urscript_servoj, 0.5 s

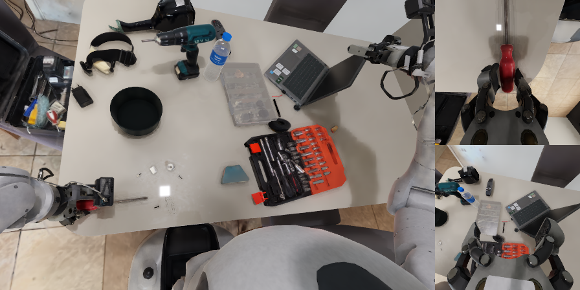R joints -30 -38 77 -99 -28 4 79, 565 -347 375, 80 22 -56, 27 -96 0, 121. L joints 92 18 -53 -120 59 -33 -6, 212 379 26, 1 -26 -96, -100 -6 0, 30. Camera 162 191 705, 31 -28 -91, -8 -96 27
servoj([-0.5281, -0.6632, 1.3456, -1.7360, -0.4922, 0.0736, 1.3737]) # right
rq_move(0) # right
servoj([1.5994, 0.3115, -0.9276, -2.0871, 1.0358, -0.5742, -0.1119]) # left
rq_move(191) # left

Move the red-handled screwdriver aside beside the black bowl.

servoj([1.5302, 0.4004, -0.8759, -2.1446, 0.6251, -0.4132, -0.2689]) # left
rq_move(255) # left
